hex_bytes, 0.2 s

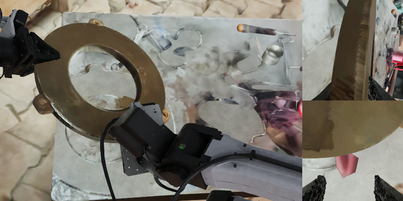R 66 654 300, -15 86 49, 97 2 25, 54. L -141 603 486, 74 56 38, 58 -81 7, 31. Camera 719, 12 83 54, 99 -14 0

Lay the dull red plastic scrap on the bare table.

7FB7B78178077F28106C9800800800800800800FFF
